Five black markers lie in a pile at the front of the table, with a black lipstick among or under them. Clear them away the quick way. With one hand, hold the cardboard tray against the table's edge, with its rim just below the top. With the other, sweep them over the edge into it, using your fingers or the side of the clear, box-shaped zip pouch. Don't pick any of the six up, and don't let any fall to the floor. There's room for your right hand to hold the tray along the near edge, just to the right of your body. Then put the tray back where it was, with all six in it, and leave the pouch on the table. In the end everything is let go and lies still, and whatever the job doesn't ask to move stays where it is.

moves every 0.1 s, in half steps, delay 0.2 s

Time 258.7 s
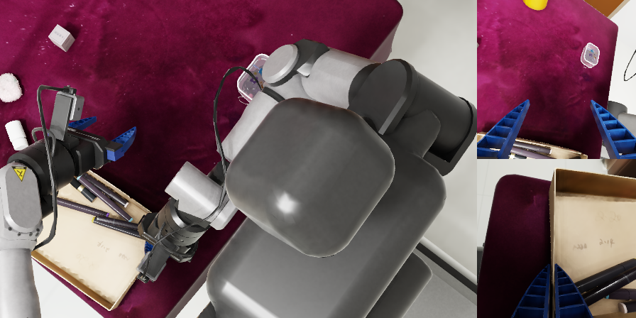C580 R453866262457583465419482556006e526792334 L441822322549571551587462470088e426759225

R498504504
hold
hold
hold
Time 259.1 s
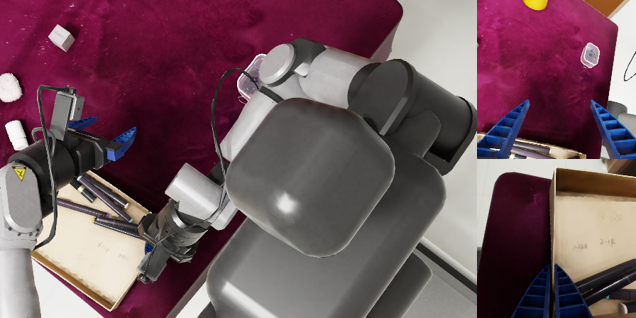C580 R453866262457583465419482556006e525791334 L441822322549571551587462470088e426759225

hold
R500502503500500500529
R498500501500500500529
R500500500500500500521
hold
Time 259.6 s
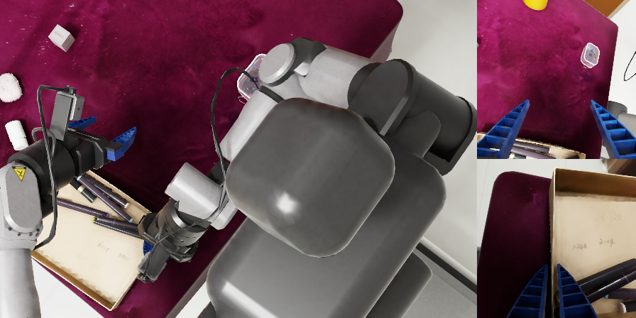C580 R453867262457583465419482556030e525791334 L441822322549571551587462470088e426759225

hold
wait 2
R504488502
R507478505
R509454511500500500505
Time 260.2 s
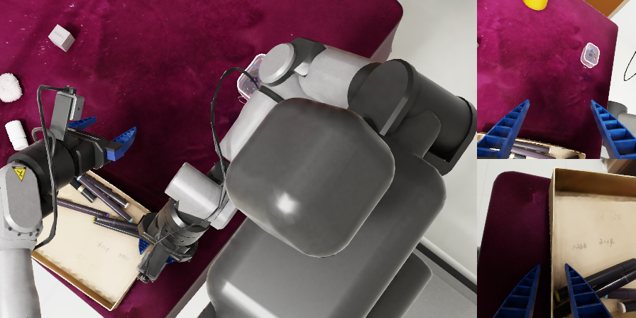C580 R453866262457583465419482556034e525791335 L441822322549571551587462470088e426759225

R516434516500500500505
R518420524500500503516
R524418532500500503514
R526416541498500501516
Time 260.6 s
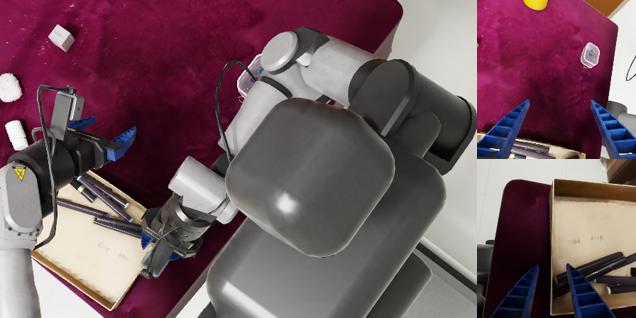C580 R457855265457584466419482556044e526788341 L441822322549571551587462470088e426759225

R529416544498500501509e506458560
R519436539501500502505e502460548
R512456527
R505478512
